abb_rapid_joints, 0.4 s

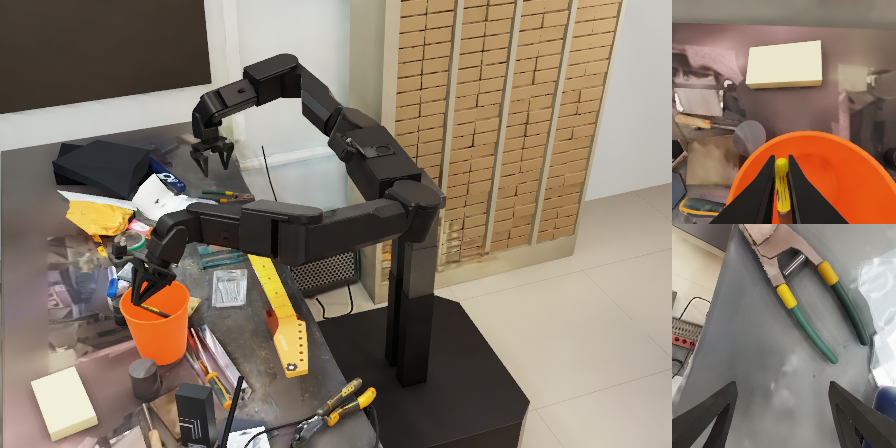R joints -115 73 118 -95 34 81 -53, 462 -456 59, -4 21 -98, 90 43 5, 70. L joints 108 -27 -111 75 101 59 -52, 761 248 185, 59 30 -75, 26 -95 -18, 10. Torso joints 180. Base. Camera 768 1610 1267, -26 -78 -56, -95 32 0
T_ROB_R: MoveAbsJ [-115.5,73.2,117.9,-94.8,33.9,80.8,-52.7], vmax, fine, tool0;
T_ROB_R: g_MoveTo 69.6;
T_ROB_L: MoveAbsJ [108.3,-26.8,-110.8,75.1,101.4,59.5,-52.3], vmax, fine, tool0;
T_ROB_L: g_MoveTo 10.0;
Set_torso [180.0];
Set_base [0.0,0.0,0.0];

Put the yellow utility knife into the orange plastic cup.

T_ROB_R: g_MoveTo 70.8;
T_ROB_L: MoveAbsJ [105.0,-27.2,-109.6,76.1,101.3,60.6,-49.1], vmax, fine, tool0;
T_ROB_L: g_MoveTo 0.0;
